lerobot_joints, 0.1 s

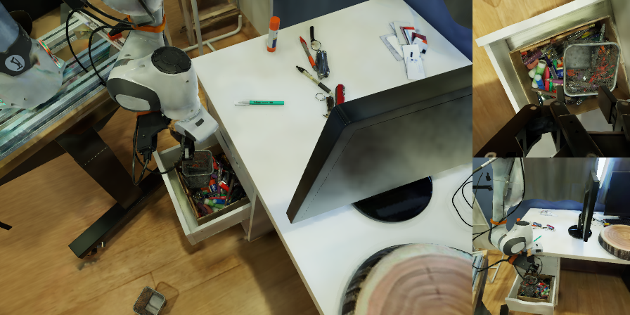R joints 34 50 -4 -144 -2 193 -12, 172 -321 -89, -4 -1 -100, 68 73 -3, 40. Camera -42 -685 662, 34 31 -89, 66 -75 0
{"j1.pos": 34.1, "j2.pos": 49.8, "j3.pos": -4.1, "j4.pos": -144.0, "j5.pos": -2.0, "j6.pos": 192.8, "j7.pos": -12.4, "grip.pos": 46}

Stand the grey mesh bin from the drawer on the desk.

{"j1.pos": 35.4, "j2.pos": 60.2, "j3.pos": -5.1, "j4.pos": -136.0, "j5.pos": -2.0, "j6.pos": 196.3, "j7.pos": -12.7, "grip.pos": 45}
